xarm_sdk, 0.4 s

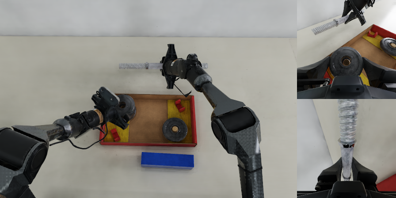R 550 -61 60, 53 32 -78, -83 -2 -56, 24. L 372 94 60, 57 -51 -64, -68 -73 -2, 94. Camera 11 0 909, 42 0 -91, 2 -100 1
right.set_servo_cartesian([549.7, -61.5, 60.3, -144.3, 14.8, -78.4])
right.set_gripper_position(207)
left.set_servo_cartesian([372.2, 94.0, 60.3, -178.6, -50.1, -43.9])
left.set_gripper_position(799)

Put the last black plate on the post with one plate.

right.set_servo_cartesian([549.8, -61.4, 60.5, -144.3, 14.8, -78.4])
right.set_gripper_position(0)
left.set_servo_cartesian([372.2, 93.6, 56.5, -179.2, -50.3, -43.4])
left.set_gripper_position(445)
